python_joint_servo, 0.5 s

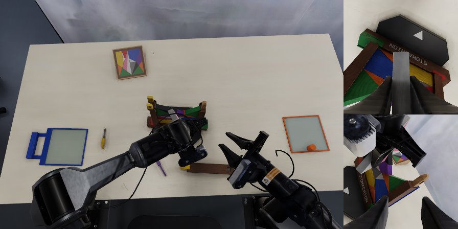R joints 36 29 -19 15 13 -57, 179 -147 262, 74 59 -32, 63 -45 63, 33. L joints -57 99 -82 15 63 93, 234 -25 192, 32 -11 -94, -31 92 -22, 16. Camera 7 6 907, 37 0 -93, -3 -100 -1
right.servo_j([0.625, 0.513, -0.336, 0.269, 0.229, -0.991])
right.gripper.move(0.033)
left.servo_j([-0.997, 1.725, -1.438, 0.258, 1.097, 1.620])
left.gripper.move(0.016)

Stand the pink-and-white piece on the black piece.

right.servo_j([0.625, 0.513, -0.336, 0.271, 0.230, -0.994])
right.gripper.move(0.034)
left.servo_j([-0.720, 1.757, -1.578, -0.286, 1.148, 1.532])
left.gripper.move(0.000)
